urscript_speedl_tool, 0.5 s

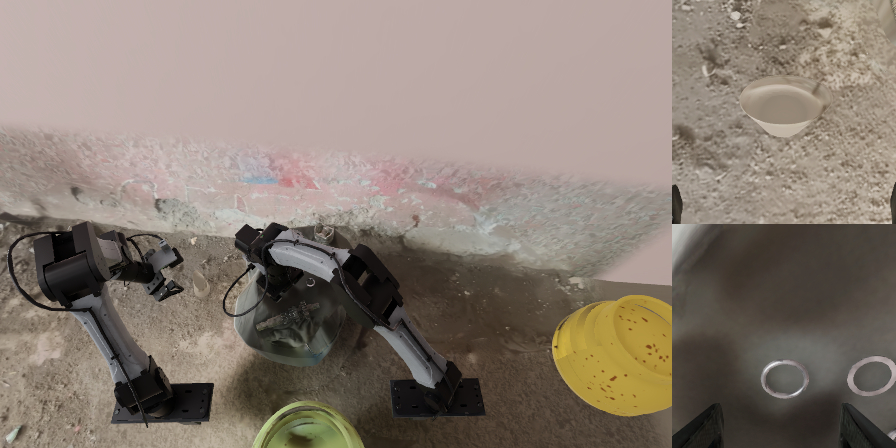R -112 966 413, 2 100 -2, 65 0 76, 54. L -454 1068 493, 40 87 29, 61 -1 -79, 97. Camera 1232, 2 84 54, 100 -3 0

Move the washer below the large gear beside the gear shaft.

speedl(in_tool([-0.022, 0.063, -0.041, 0.01, 0.20, 0.00]), a=5) # right
rq_move(0) # right
speedl(in_tool([0.000, 0.000, 0.000, 0.00, 0.00, 0.00]), a=5) # left
rq_move(0) # left
